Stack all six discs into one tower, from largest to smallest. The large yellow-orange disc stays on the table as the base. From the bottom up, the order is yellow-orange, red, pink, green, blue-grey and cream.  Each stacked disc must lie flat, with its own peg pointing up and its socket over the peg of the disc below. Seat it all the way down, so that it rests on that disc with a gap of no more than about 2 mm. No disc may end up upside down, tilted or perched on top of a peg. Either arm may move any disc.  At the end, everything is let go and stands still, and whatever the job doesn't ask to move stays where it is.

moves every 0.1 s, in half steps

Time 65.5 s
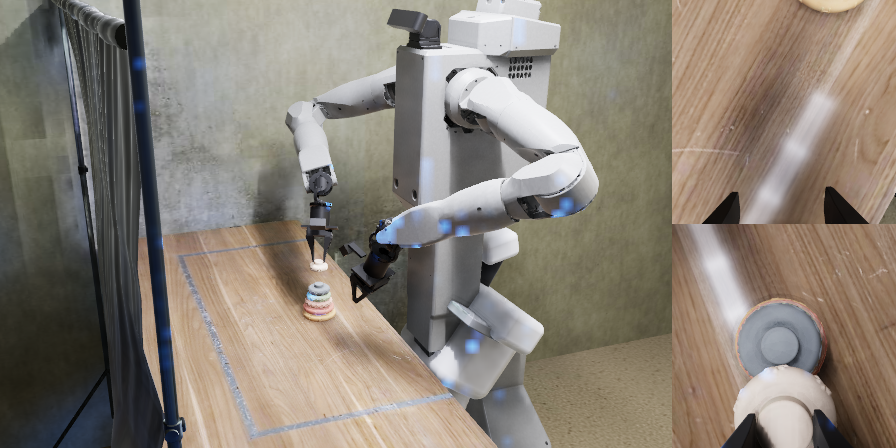C519 R488685699497590457400499505026e476615828 L515689651467590529566500575040e615595580

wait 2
R501500479
R502500460
R505500457
R503500467
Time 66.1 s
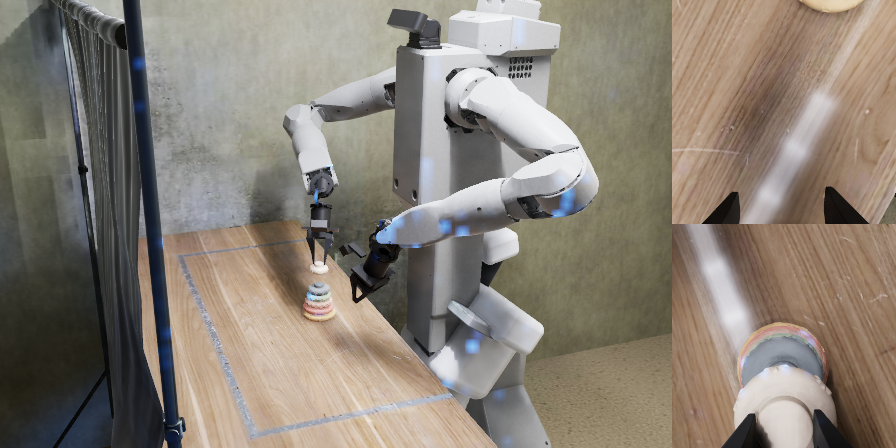C519 R489684693497590456400498503026e475617823 L515689651467590529566500575040e615595580

R505504480e486494474
R498516493e489492483
R494518498
R492514497
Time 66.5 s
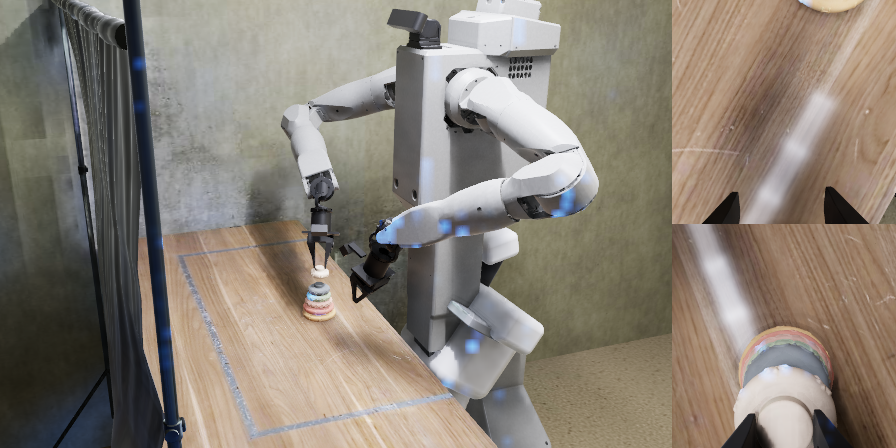C519 R489687692497590457400499504026e473616820 L515689651467590529566500575040e615595580

R498516499
R500518500
R502520501
R502520501
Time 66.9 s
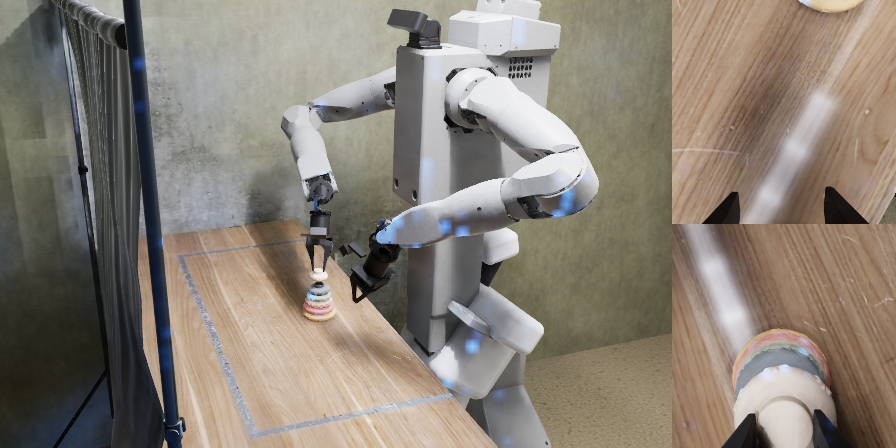C519 R488689691497590457400498504026e474617820 L515689651467590529566500575040e615595580

R502514501
R502506501
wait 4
R501504498
R501504496
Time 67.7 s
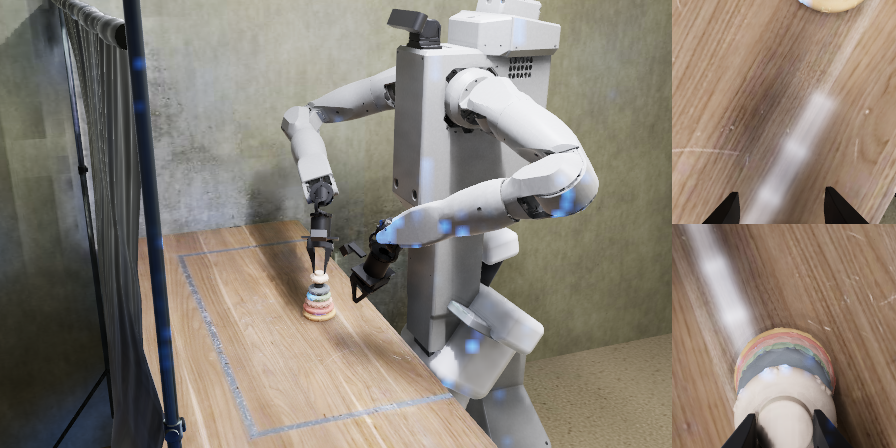C519 R489690691497590457400499504026e474617819 L515689651467590529566500575040e615595580

R501506496
R503508499
R500510500
R500512500
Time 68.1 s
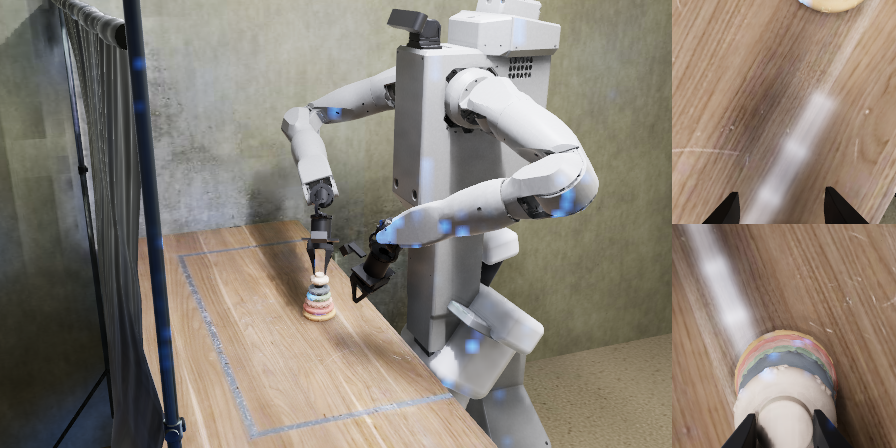C519 R489691691497590457400499505026e474618819 L515689651467590529566500575040e615595580

R500512500
R500510500
R500512500
R500512500
